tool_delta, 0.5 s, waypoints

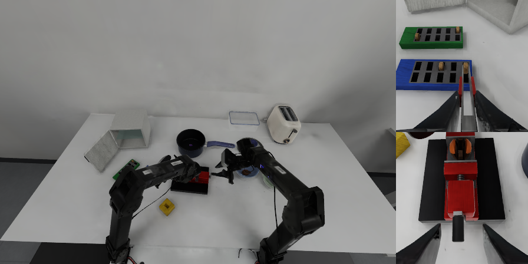R 118 710 401, -70 71 6, 10 2 99, 40. L -168 727 413, -71 53 45, 54 0 84, 15. Camera 824, 2 73 68, 100 -3 0

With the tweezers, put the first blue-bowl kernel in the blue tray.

R504499486500499500499 L495501506500502501485
